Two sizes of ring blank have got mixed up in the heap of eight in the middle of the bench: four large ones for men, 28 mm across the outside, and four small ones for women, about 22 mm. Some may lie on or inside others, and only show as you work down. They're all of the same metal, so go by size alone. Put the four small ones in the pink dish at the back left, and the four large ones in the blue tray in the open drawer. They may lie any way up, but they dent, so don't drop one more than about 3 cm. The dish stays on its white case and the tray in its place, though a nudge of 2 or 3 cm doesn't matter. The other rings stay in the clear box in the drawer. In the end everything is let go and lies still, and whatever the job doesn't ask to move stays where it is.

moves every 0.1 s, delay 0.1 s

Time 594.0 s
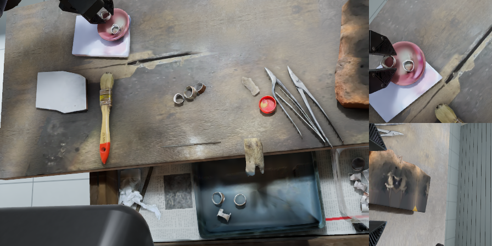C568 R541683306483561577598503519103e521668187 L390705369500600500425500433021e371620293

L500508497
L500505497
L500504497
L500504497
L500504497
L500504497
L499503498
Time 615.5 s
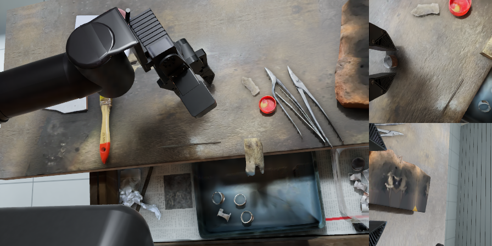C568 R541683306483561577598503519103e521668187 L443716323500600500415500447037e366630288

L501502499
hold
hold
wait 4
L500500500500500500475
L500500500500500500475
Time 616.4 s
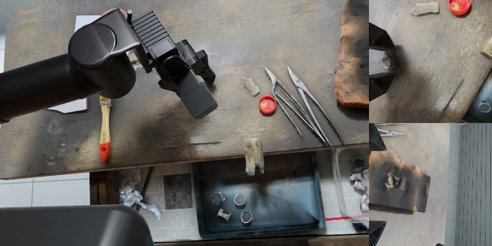C568 R541683306483561577598503519103e521668187 L443717323499600500415500448034e367630288

L500500500500500500481
L500500500500500500490
L500500500500500500490
L500500500500500500490
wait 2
L500488500
L500475500
L500479503
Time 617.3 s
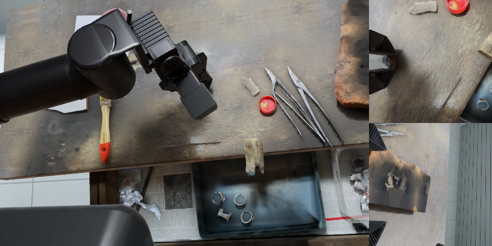C568 R541683306483561577598503519103e521668187 L443715321499600499415498448022e367630288

L500490505
L499497503
L500497502
L500497502
L500498502
L500498501
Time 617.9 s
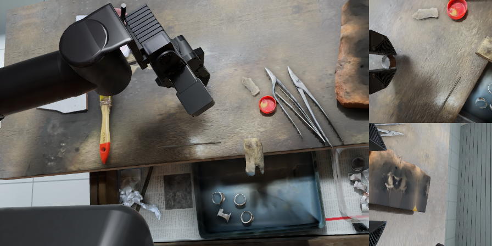C568 R541683306483561577598503519103e521668187 L443711322499600500415499448022e365628288

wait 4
L492498506
L484495512500499500490
L468491525500497501490
L457488532500496500490
L447487540501494500490
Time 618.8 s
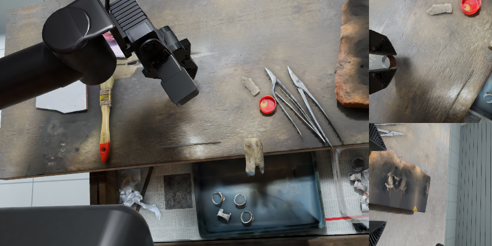C568 R541683306483561577598503519103e521668187 L434709328499600499415499447022e361625287

L444487542501494501490
L443487542501494501490
L444487542501494500490e491495496
L444490541501493500490e497498498
L446496537500493500490
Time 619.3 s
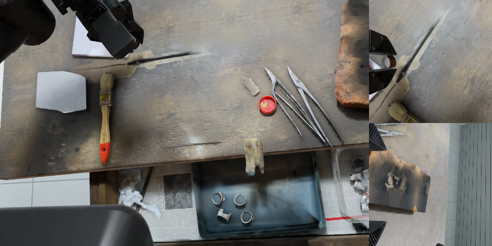C568 R541683306483561577598503519103e521668187 L407701349499600500420499440022e354620285

L456502529499495500490
L467501526500496500490
L480506518
L486510512
L494513504
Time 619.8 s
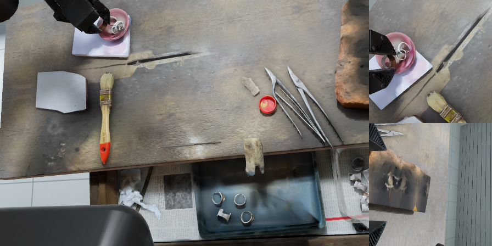C568 R541683306483561577598503519103e521668187 L389703362499600500424499435022e358619288

L498513501
L500512498
L500512497
L500508497
L500505497
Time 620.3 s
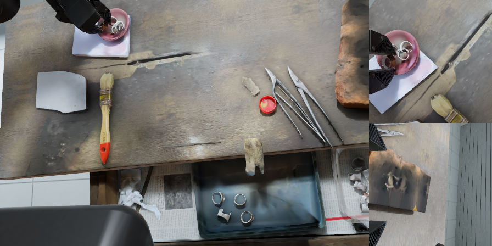C568 R541683306483561577598503519103e521668187 L388706363499600500425500434022e360620289

L500504497
L500504497
L500504497
L500504497
L500503498
L500502499
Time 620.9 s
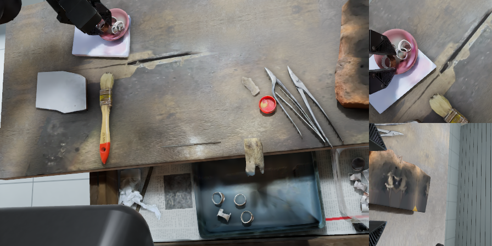C568 R541683306483561577598503519103e521668187 L388707363499600500425499434022e361620289

hold
hold
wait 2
L500500500500499500514
L500500500500499500508
L500500500500500500505
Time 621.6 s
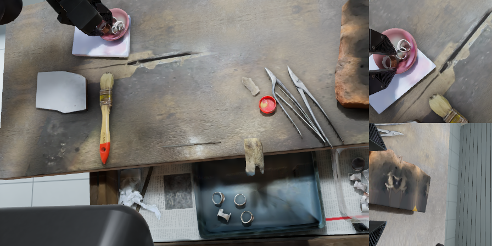C568 R541683306483561577598503519103e521668187 L388708363499600500425499434027e361620289

hold
hold
hold
L500486500
L500473500
L500468504
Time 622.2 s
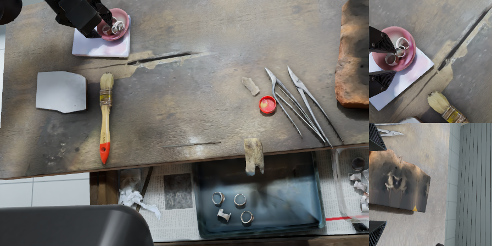C568 R541683306483561577598503519103e521668187 L388705361498600498425498434029e360620288

L500471505
L500478503
L501482503
L500489503
L501494503
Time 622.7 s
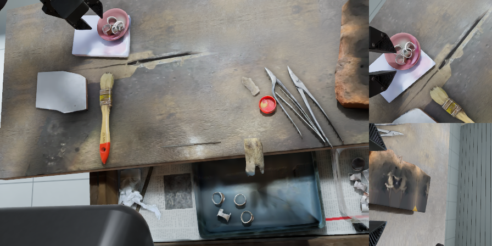C568 R541683306483561577598503519103e521668187 L387695362499600499425498434029e356616288

L500496502
L500496502
L501497502
L501497502
L501497502
L500498501
hold
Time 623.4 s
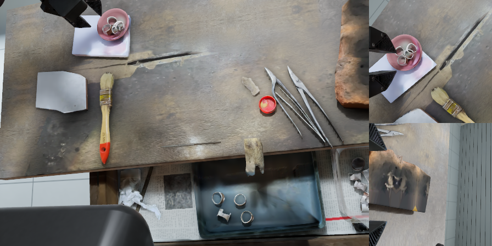C568 R541683306483561577598503519103e521668187 L388694362499600499425499434029e356616288

hold
hold
hold
hold
hold
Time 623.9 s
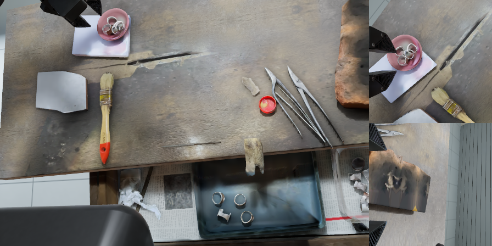C568 R541683306483561577598503519103e521668187 L387694362499600500425499434029e356615288

hold
hold
hold
hold
hold
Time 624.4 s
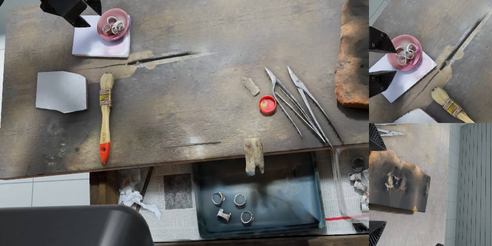C568 R541683306483561577598503519103e521668187 L387694362499600500425499434029e356615288

hold
hold
hold
hold
hold
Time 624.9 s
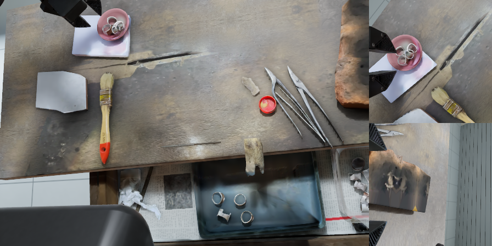C568 R541683306483561577598503519103e521668187 L387694362499600500425499434029e356615288

done
